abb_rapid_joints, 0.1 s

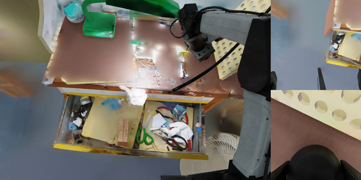R joints 4 133 100 -46 39 71, 484 -384 30, 19 -62 -76, -95 -31 2, 58. L joints 13 76 98 -84 7 12, 272 354 308, 47 -1 -88, -1 -100 1, 98. Camera 67 -9 545, 45 -12 -89, -13 -99 7
T_ROB_R: MoveAbsJ [3.7,132.8,100.1,-46.0,39.3,71.1], vmax, fine, tool0;
T_ROB_R: g_MoveTo 58.4;
T_ROB_L: MoveAbsJ [13.3,76.4,97.8,-84.2,6.8,11.9], vmax, fine, tool0;
T_ROB_L: g_MoveTo 98.2;

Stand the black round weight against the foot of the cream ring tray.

T_ROB_R: MoveAbsJ [3.0,134.2,103.6,-47.5,42.9,72.4], vmax, fine, tool0;
T_ROB_R: g_MoveTo 18.0;
